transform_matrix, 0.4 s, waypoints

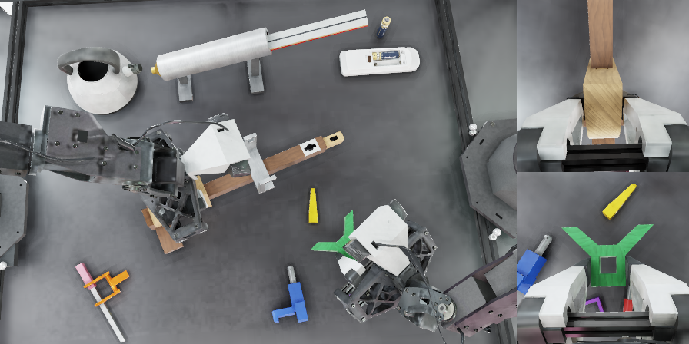R -105 -150 72, 44 36 -82, 62 -79 -1, 34. L -7 93 89, 4 -11 -99, -94 -34 0, 30. Camera -164 -5 782, 26 -2 -97, -7 -100 0
right matrix: 0.651 0.618 0.441 -0.105 0.502 -0.786 0.361 -0.150 0.570 -0.013 -0.822 0.072; gripper: 0.034
left matrix: 0.333 -0.942 0.040 -0.007 -0.936 -0.335 -0.109 0.093 0.116 -0.001 -0.993 0.089; gripper: 0.030

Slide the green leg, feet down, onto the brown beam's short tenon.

right matrix: 0.877 0.380 0.293 -0.071 0.381 -0.923 0.057 -0.194 0.292 0.061 -0.955 0.086; gripper: 0.000
left matrix: 0.332 -0.942 0.040 -0.007 -0.936 -0.335 -0.111 0.094 0.118 -0.001 -0.993 0.089; gripper: 0.020
